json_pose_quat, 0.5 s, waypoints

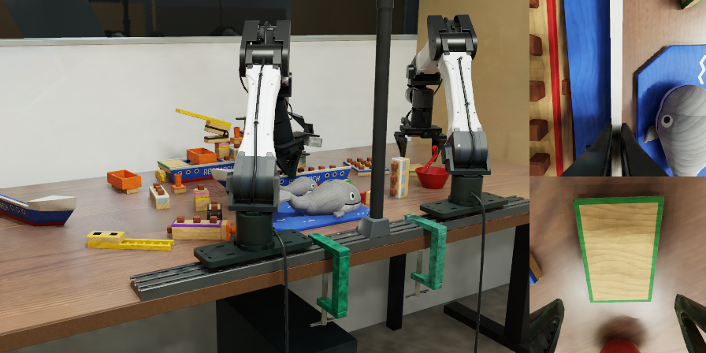R 361 -460 50, 0 0 -100, -44 -90 0, 87. L 374 -44 49, -2 -25 -97, -100 3 2, 7. Camera -784 651 379, 86 -46 -24, -47 -88 0
{"right": {"position": [0.361, -0.460, 0.050], "rotation": [0.000, -0.975, 0.224, 0.000], "gripper": 0.087}, "left": {"position": [0.374, -0.044, 0.049], "rotation": [0.096, 0.693, -0.710, 0.083], "gripper": 0.007}}

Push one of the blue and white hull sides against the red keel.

{"right": {"position": [0.360, -0.460, 0.051], "rotation": [0.000, -0.975, 0.221, -0.001]}, "left": {"position": [0.379, -0.040, 0.054], "rotation": [0.086, 0.702, -0.701, 0.090], "gripper": 0.000}}
